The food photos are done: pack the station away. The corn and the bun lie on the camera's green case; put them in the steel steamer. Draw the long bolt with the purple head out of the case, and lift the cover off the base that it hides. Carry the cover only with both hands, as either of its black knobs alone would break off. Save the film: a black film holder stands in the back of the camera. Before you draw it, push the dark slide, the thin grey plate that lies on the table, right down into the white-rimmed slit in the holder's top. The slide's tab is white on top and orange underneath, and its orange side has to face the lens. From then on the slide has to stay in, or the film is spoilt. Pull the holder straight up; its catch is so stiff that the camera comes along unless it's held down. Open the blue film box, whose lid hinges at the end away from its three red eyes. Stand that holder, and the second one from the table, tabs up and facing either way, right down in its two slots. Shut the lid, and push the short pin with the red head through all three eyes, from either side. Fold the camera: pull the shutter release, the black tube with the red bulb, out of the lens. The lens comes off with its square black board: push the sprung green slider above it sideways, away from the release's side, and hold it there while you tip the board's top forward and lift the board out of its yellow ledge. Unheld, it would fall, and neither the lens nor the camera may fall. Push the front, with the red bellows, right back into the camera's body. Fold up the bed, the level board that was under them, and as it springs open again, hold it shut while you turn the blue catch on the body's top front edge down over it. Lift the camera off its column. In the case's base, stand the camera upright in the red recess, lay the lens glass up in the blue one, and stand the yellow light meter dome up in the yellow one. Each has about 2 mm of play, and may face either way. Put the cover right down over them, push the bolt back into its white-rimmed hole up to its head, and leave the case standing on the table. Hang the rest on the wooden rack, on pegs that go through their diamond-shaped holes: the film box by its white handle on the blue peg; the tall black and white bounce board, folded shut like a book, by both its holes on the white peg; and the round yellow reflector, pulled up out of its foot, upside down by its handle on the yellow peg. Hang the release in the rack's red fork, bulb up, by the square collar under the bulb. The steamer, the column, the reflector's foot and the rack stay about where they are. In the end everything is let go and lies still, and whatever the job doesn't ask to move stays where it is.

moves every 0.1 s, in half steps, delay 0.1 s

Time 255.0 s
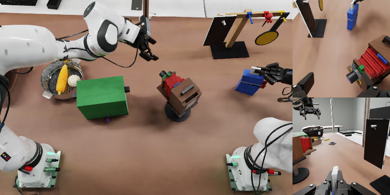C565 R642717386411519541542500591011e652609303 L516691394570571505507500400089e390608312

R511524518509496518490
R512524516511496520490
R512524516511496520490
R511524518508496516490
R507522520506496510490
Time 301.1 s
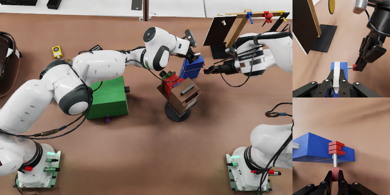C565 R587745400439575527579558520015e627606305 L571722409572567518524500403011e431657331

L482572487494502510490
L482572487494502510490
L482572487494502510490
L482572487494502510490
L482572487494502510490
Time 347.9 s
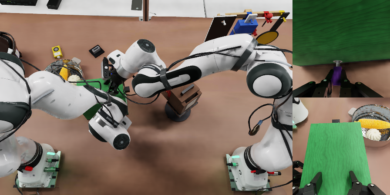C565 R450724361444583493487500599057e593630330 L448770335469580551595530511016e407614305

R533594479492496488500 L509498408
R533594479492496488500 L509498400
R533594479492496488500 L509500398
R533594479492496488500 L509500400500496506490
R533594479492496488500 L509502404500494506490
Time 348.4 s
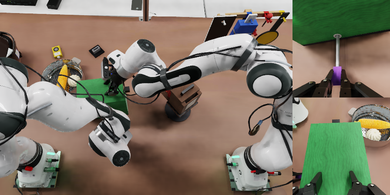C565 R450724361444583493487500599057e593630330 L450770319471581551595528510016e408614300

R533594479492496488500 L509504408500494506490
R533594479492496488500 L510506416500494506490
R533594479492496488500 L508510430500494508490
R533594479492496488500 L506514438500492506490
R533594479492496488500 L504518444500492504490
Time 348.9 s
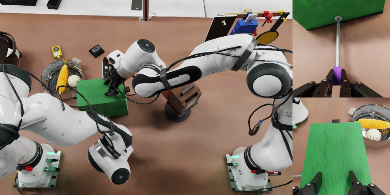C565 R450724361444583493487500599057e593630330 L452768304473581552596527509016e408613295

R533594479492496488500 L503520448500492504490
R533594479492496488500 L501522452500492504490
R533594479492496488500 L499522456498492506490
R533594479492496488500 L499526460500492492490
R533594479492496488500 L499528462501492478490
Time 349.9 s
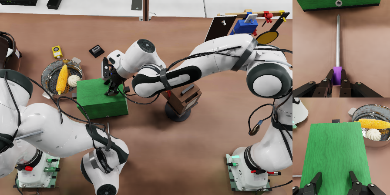C565 R450724361444583493487500599057e593630330 L454771293489584554599505513016e408613291

R533594479492496488500 L500500498502500494490
R533594479492496488500 L506500502
R533594479492496488500 L506504502
R533594479492496488500 L504506502
R533594479492496488500 L504506500
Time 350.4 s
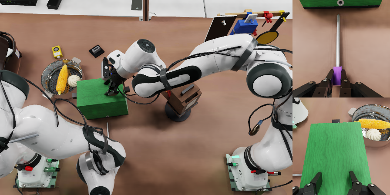C565 R450724361444583493487500599057e593630330 L453771293493584554599500513016e407612290

R533594479492496488500 L502506498
R533594479492496488500 L502506498
R533594479492496488500 L502504498
R533594479492496488500 L500504498
R533594479492496488500 L500504498
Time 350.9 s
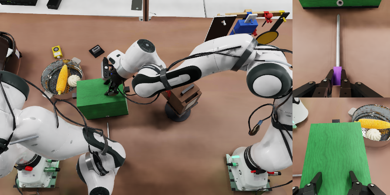C565 R450724361444583493487500599057e593630330 L453771293493583555599500512016e407612290

R533594479492496488500 L500504498
R533594479492496488500 L500504498
R533594479492496488500 L500504500
R533594479492496488500 L500504500
R533594479492496488500 L500504498
R533594479492496488500 L500504498
R533594479492496488500 L500504498
R533594479492496488500 L500504500
R533594479492496488500 L502504500
R533594479492496488500 L502504500
R533594479492496488500
R533594479492496488500
R533594479492496488500
R533594479492496488500
R533594479492496488500
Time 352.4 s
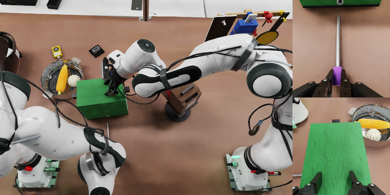C565 R450724361444583493487500599057e593630330 L453772293493584555599500513016e407613290

R533594479492496488500
R533594479492496488500
R524566485494496492500 L500500502500500500522
R514538492496498496500 L500500500500500500522
R512532492 L500500500500500500522
R508504496498500498500 L500500500500500500512
R502474498500500500500
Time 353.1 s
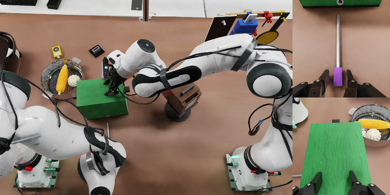C565 R450724361444583493487500599057e593630330 L453772293493584554599500513037e407613290

R502474498
R526454501502500490500 L500470502e466480483
R550444503501500480500 L500442506e435466478
R578448504501502470500 L498422506498502500500
R598454507501504464500 L496404504
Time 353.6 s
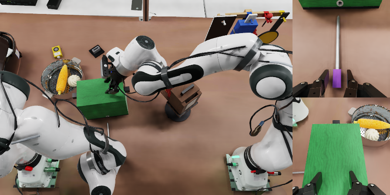C565 R453719362448585494485498599057e594627328 L454771294492583555599500514038e406612289

R598468507499506464500 L490402506498506500500
R602478505499506464500 L478392511496514504518
R602486505499506464500 L466386511492522510518
R594490503499506466500 L464390511490524510517
R576516504501506470500 L464386513488528510500
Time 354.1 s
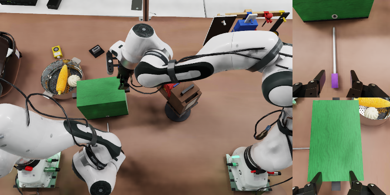C565 R470714364469595497485499599057e598620320 L456757295493585552600503507053e391606287

R558542502501506474500 L462386513486532512500
R540552499501504480500 L462402511486528510500
R526542495500504486500 L462400509486530512500
R514530494498504492500 L460398507484532514500
R510518494498504494500 L462410501484528512500
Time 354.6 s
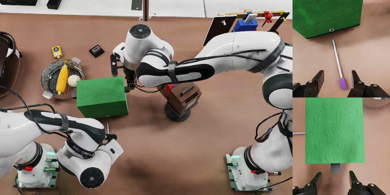C565 R479718366481598499485498599057e597619319 L455740299496588547599511488056e369602284

R510512494498504496500 L462406499482530513500
R508512494498504496500 L458406499480534515500
R508512494 L460420493480530513500
R508510494 L454420501478534513500
R504508496 L448422507474540515500
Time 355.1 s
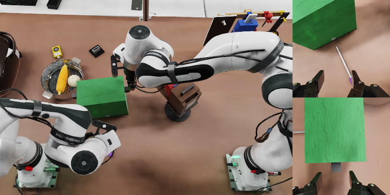C565 R479719365482598498486499599057e597620319 L453724303496590542593519470056e352603285

R502506498 L439430522472544515500
L431438532470546513500e365548520
L440460514474536509500e388542513
L436474516474534507500
L433480524474536507500
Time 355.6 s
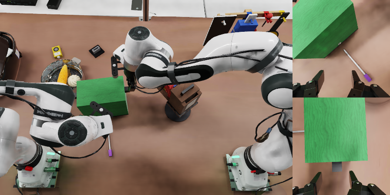C565 R480720365483599498487500599057e597620319 L446713313496594534582523447056e337607288

L439486522476534507500
L437488532476534505500
L433490540478536503500
L433490546480538503500
L431494552482538501500
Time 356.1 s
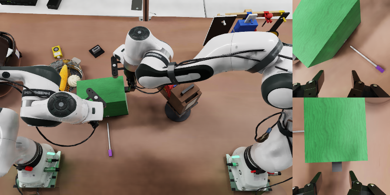C565 R480720365483599498487500599057e597620319 L438711323495597524569521431056e326611290

L431496552484538500500
L431498552484540498500
L449498527486532498500
L451500527486532496500
L449502533486534496500
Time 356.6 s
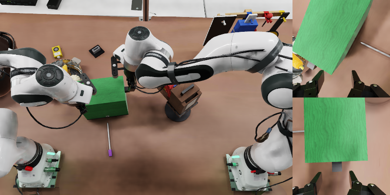C565 R480720365483599498487500599057e597620319 L427710337496598518556517419056e318617291

L443504544484538498500
L439502550482542499500
L441498552480546497500
L455492539482542495500
L461490533482544495500
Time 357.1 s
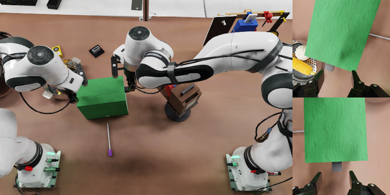C565 R480720365483599498487500599057e597620319 L417713350496599511538511408056e313620291

L469490525482546495500
L478490513484540494500
L490504498488530494500
L502512486490522494500
L507520480492520494500
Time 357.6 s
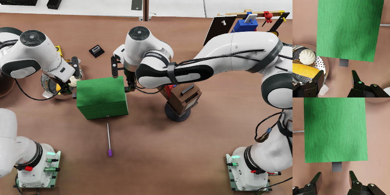C565 R480720365483599498487500599057e597620319 L410713358498600504522504403056e311622293

L511520478494518494500
L513522476494516494500
L517524476494516494500
L517524476494516494500
L517526478494516494500
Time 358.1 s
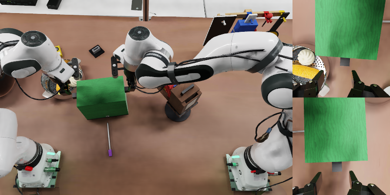C565 R480720365483599498487500599057e597620319 L408716359498600503519503402056e311623294

L517522478494514494500
L519516477496514494500
L519510477496512494500
L519508477496512496500
L517508480496512496500
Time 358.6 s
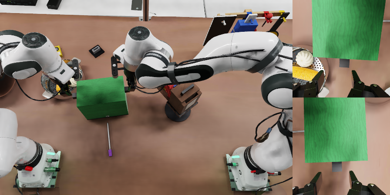C565 R480720365483599498487500599057e597620319 L408718359498600502518502402056e310623295

L517508480496512496500
L515506480496510496500
L512504484496506496500
L508500490
L504498494
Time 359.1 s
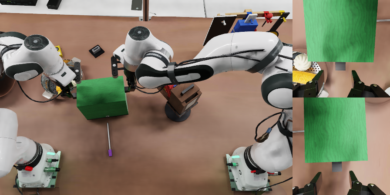C565 R480720365483599498487500599057e597620319 L410720357499600501513501401056e311623296

L502496496
L502496496
L502496496
L502496496
L502496496
L502496496
L502496496
L500496498
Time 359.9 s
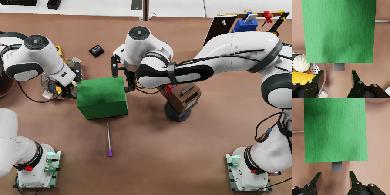C565 R480720365483599498487500599057e597620319 L411720356500600500513500401056e310623296

hold
hold
hold
hold
hold
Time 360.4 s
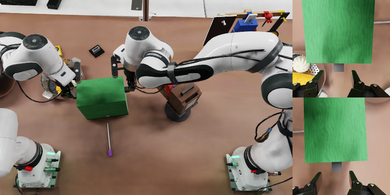C565 R480720365483599498487500599057e597620319 L411719356501600500513500401056e310624296

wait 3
R498514500 L496516500
R496530500 L496532500
R494542498 L498544500
R492552496 L500550502
R494550494 L502546508
R494546494 L500542514508502504500
R496538494 L497540520510502506500
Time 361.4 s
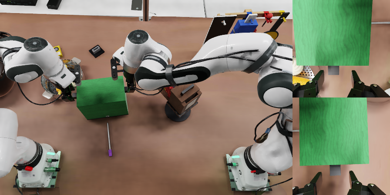C565 R479725366483599499486499599057e595622321 L411724353503600496514495401056e309625297

R498534494 L497540522510502508500
R498532494 L495540522510502508500
R498528494 L495536522510502508500
R498528494 L495534522510502510500
R498528494 L495534522510502508500
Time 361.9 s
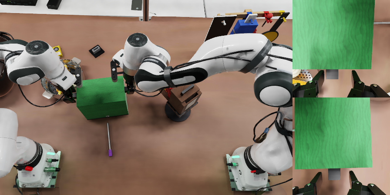C565 R478729366483599498486499599057e594623322 L412728353504600496514495401056e310624298

R500524494 L495530522510502508500e526480515
R500520494 L495526522510502508500
R500518494 L497520520510502508500
R500514494 L501516518510502508500
R500514494 L501516518510502508500
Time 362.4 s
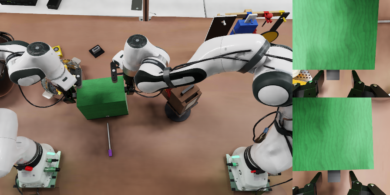C565 R478730366483599498486499599057e594624323 L411730354504600496514496401056e311623298

R502514494 L501516518510502508500
R502514494498502500460 L502514514508500506460
R502510494498502500460 L502512510504498506460
R500504498498500500460 L500508506502498504460
R500500500500500500461 L500502504502498502462
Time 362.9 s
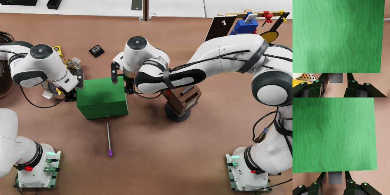C565 R478732365483599498487500599033e593624323 L411732355501600500512500401032e313622299

R500498500500500500475 L500498504500498500475
R500496500500500500475 L500498502500498500475
R500496500500500500475 L500498502500498500475
hold
hold
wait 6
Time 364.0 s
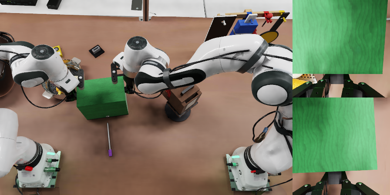C565 R478732365483599498487500599026e593624323 L411732356500600500512500401025e314621300

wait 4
R500480498 L498480502
R500462496 L498462500
R500446496 L498444500
R502432494 L500430496
R504416492 L504408492
R506404490 L506394488498500494490
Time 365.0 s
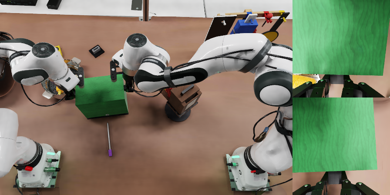C565 R477727365483599499488499599026e595623322 L410728357497600502513502401025e314621299

R525418467 L525406463496500492490
R542438443 L544424439496502490490
R548464437494498502490 L548448429494502490490
R558484424494498502490 L558466416494502490490
R564494418496496504490 L563474410494502490490
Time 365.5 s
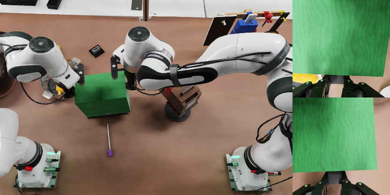C565 R482715361484599500489499599026e599617315 L415717353496600502513503401025e313622299

R560500422496496504490 L562480412496502492490
R564500420 L564482412496502492490
R566500420 L568484412496502492490
R564498426 L564486420496502492490
R566496428 L568488420498502492490
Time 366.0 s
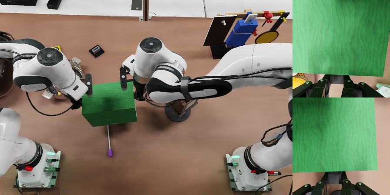C565 R492716347485599497488501599026e606609302 L425716339497600501514502401025e315621303

R570496428 L570490420498502494490
R564496434502498506490 L566492426498502494490
R566494434502498506490 L568492426498504496490
R568492432504498506490 L568492424496504496490
R562492438502498506490 L564490428
